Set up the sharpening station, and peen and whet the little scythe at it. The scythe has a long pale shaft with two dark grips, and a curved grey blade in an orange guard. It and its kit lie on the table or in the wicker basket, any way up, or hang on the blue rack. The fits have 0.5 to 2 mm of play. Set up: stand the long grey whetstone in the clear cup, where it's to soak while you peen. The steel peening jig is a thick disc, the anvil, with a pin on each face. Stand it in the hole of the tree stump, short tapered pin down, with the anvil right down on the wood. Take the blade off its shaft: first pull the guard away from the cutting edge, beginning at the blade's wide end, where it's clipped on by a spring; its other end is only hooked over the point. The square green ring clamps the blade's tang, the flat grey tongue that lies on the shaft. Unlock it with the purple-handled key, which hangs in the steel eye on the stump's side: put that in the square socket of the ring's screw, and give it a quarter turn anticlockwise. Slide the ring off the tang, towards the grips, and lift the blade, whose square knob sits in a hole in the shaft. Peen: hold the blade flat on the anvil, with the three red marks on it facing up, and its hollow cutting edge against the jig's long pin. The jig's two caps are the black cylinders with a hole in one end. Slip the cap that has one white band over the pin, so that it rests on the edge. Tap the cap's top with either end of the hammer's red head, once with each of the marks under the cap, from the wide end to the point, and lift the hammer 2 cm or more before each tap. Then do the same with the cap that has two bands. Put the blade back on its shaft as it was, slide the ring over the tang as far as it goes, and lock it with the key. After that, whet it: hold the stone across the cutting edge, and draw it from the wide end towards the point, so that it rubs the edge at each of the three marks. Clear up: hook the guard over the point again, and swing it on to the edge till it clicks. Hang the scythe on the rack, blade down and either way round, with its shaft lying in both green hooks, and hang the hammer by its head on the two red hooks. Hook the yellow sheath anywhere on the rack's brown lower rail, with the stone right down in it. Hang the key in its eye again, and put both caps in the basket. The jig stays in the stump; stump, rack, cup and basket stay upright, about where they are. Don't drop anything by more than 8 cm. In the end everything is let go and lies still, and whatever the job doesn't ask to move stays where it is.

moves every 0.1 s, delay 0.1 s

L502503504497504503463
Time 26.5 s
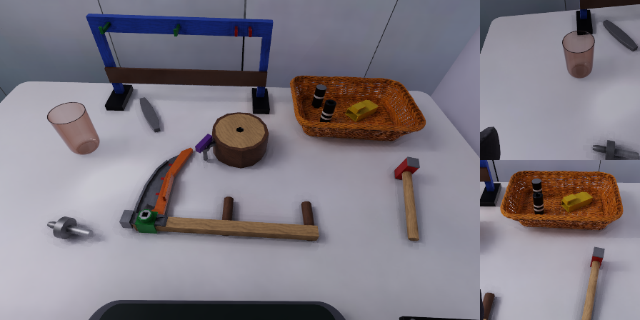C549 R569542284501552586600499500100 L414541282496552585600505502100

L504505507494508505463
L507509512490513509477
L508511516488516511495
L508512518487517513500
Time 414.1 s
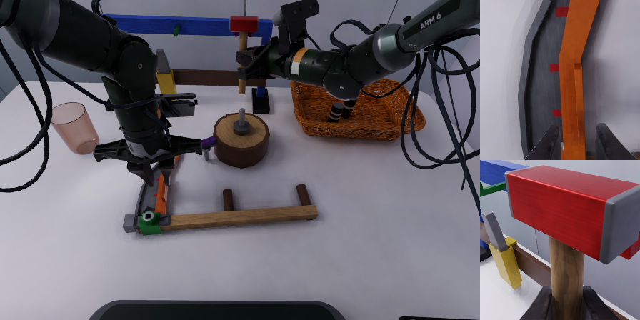C549 R501566382431527567571505571016 L465596318498600496600502510021

R500501506502500500490
R499502513504500501490
R499502518504500500490
R500503519
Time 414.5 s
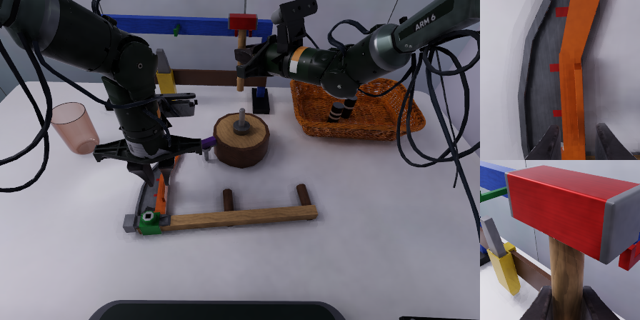C549 R500566384430525567570504571016 L465596318498600496600502510021

R502503520
R503503520
R503505520
R503506520
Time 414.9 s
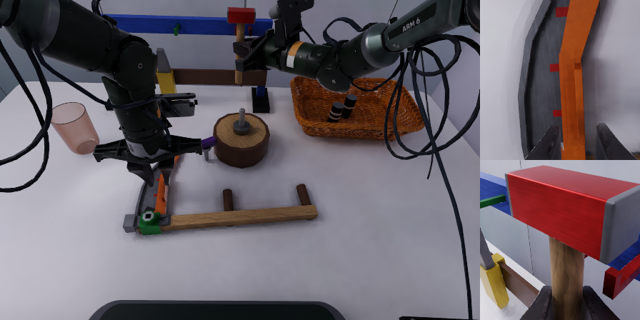C549 R500565390430522568570502572016 L465596318498600496600502510021

R503506515
R503506509
R502506505
R502510503
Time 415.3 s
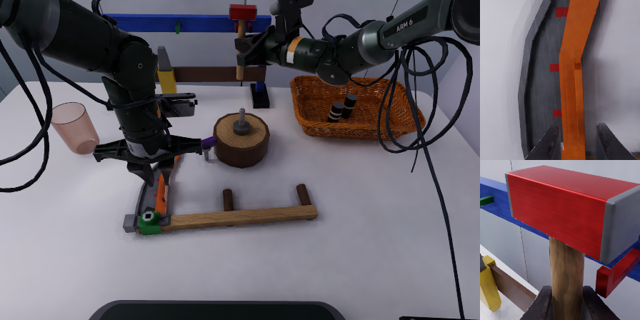C549 R500565394430522568570503571016 L465596318498600496600502510021

R502513502
R502513501
R502511501
R502509501
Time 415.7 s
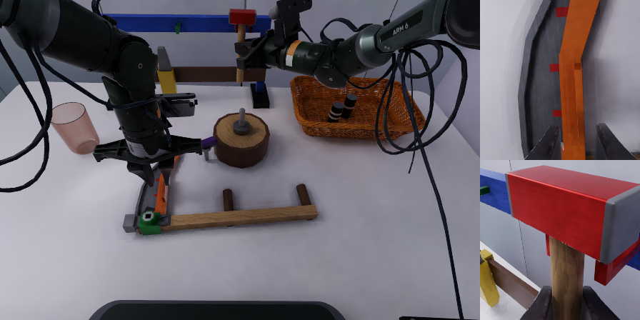C549 R500568394430524568570503571016 L465596318498600496600502510021

R502508501
R502508501
R502508501
R502509501
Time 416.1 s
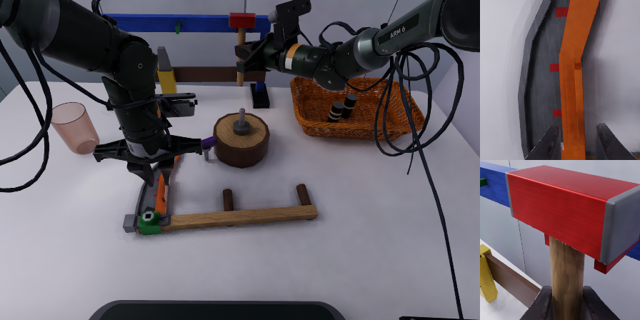C549 R501569395431524568570502571016 L465596318498600496600502510021

R501509500
R501509500
R502508500
R502509500
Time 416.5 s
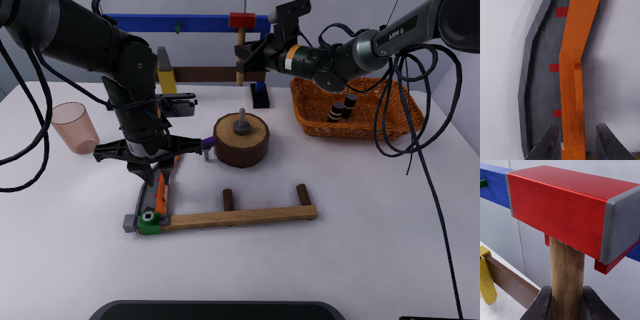C549 R500569395430523568570502571016 L465596318498600496600502510022

R502509500
R502509500
R502508500
R502508500
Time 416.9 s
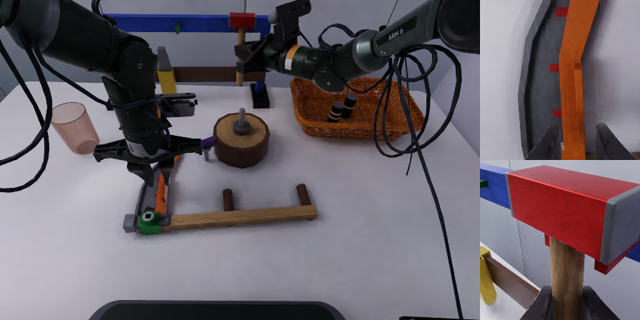C549 R500569395430522568570502571016 L465596318498600496600502510022

R501507500
R501507499
R501507499
R501506500
R501506499
R501506499
R500505499
R501505500
R501505500
R501505500
R500504499
R500504499
R500504500
R501504500
R501503500
R501503500
R500503500
R500503500
R500503500
R501502500
R500502500
R500502500
R501497500500498500490
R502493500499496500490
R501489501499495500490
R502486501500495500490
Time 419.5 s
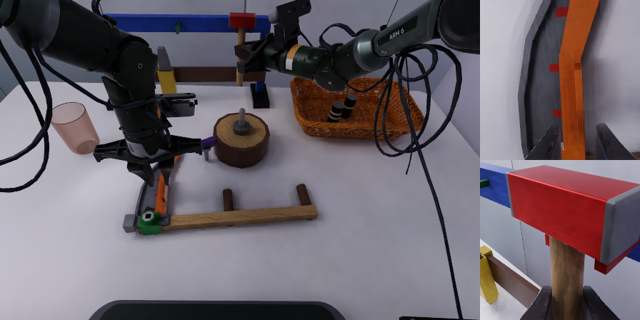C549 R500569395429523566569502573016 L465596318498600496600502510022

R502487502501496500490
R501487502
R502488503
R502488503
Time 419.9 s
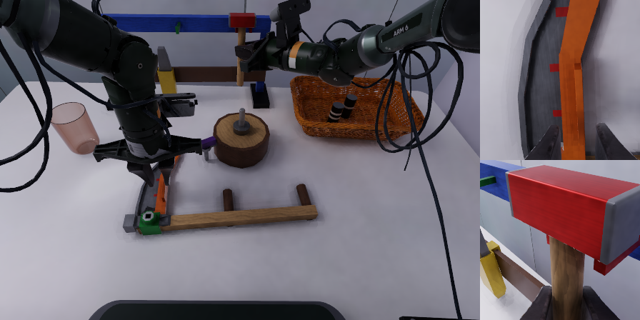C549 R500569394427525563566504575016 L465596318498600496600502510022

R502488503
R502488503
R502488503
R501489502
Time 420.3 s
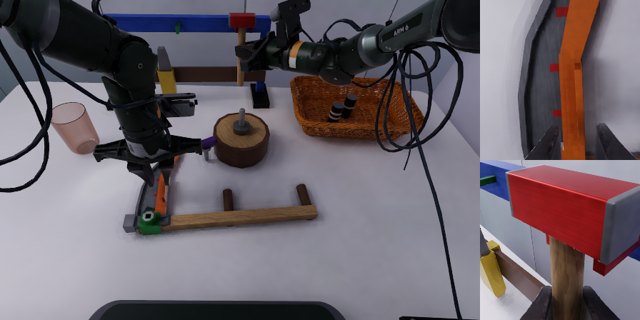C549 R500569394426525563565503576016 L465596318498600496600502510022

R501490502
R500491501
R500491501
R499492500
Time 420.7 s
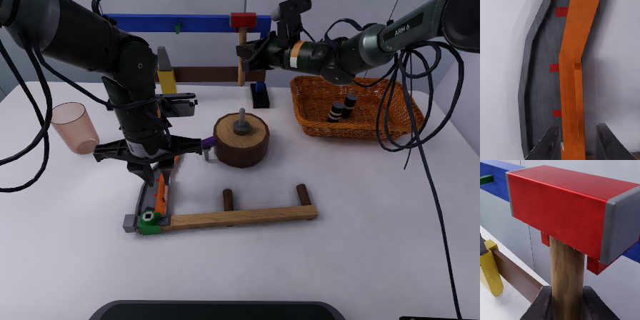C549 R501569395427526563566503575016 L465596318498600496600502510022

R499492500
R498493500
R498493500
R498493500
R498494500
R498494500
R498494500
R499495500
R499495500
R499496499
R499496499
R499497499
R499498499
hold
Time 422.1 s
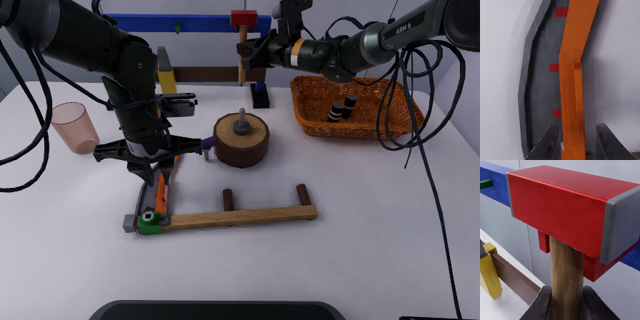C549 R501568395427525563566502575016 L465596318498600496600502510022

hold
R499500504
R499499509
R499499513
R500505512
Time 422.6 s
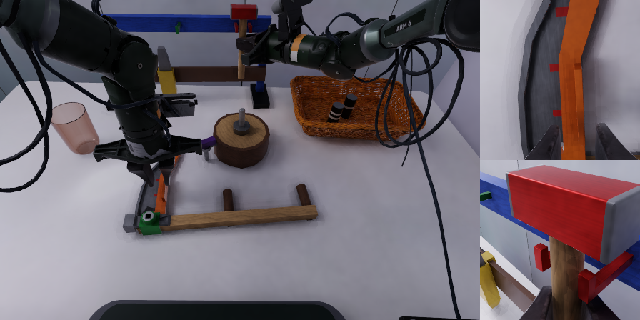C549 R501565397426523564566502575016 L465596318498600496600502510022

R501509509
R501509505
R501510503
R501513502
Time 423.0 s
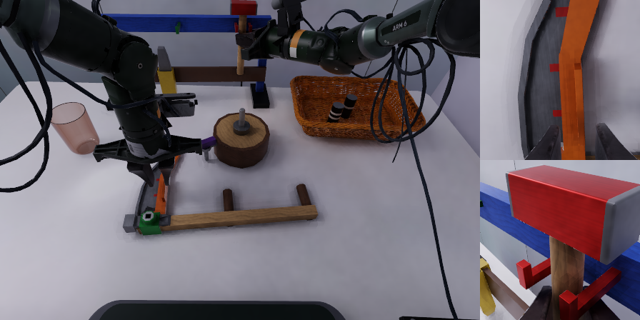C549 R501565399426523563565503576016 L465596318498600496600502510022

R501516502
R501516501
R501518501
R501518501
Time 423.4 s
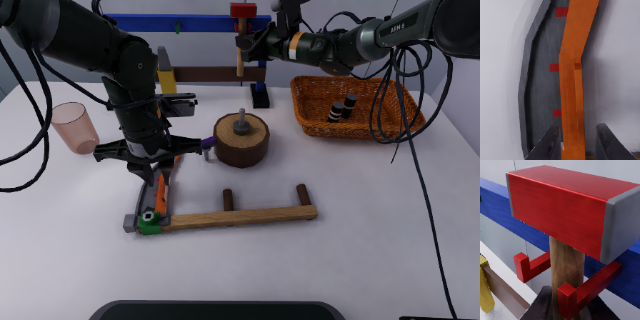C549 R501566399426523563565503576016 L465596318498600496600502510022

R501517501
R501514501
R500511500
R500509500
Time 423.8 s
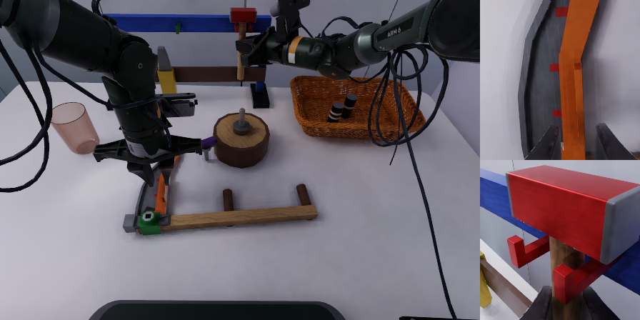C549 R501569400427524563566503575016 L465596318498600496600502510022

R501509500
R500509500
R500507500
R501505500
